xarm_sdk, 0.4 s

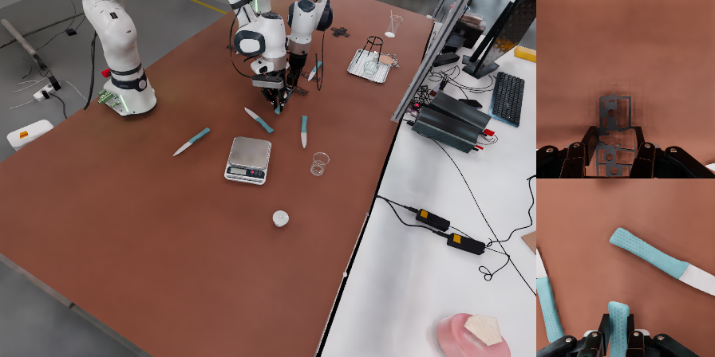R 520 -268 50, 22 -6 -97, -97 -8 -22, 21. L 498 -66 24, 0 -2 -100, -2 100 -2, 44. Camera 866 -1163 848, -21 55 -81, 88 46 8
right.set_servo_cartesian([520.1, -267.5, 50.5, -167.5, -4.4, -86.2])
right.set_gripper_position(199)
left.set_servo_cartesian([497.8, -66.3, 23.7, -178.6, 0.0, -178.9])
left.set_gripper_position(417)

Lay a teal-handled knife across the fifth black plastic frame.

right.set_servo_cartesian([534.1, -263.3, 46.9, -167.3, -3.8, -89.4])
right.set_gripper_position(3)
left.set_servo_cartesian([497.8, -65.4, 24.4, -178.6, 0.0, -178.9])
left.set_gripper_position(41)
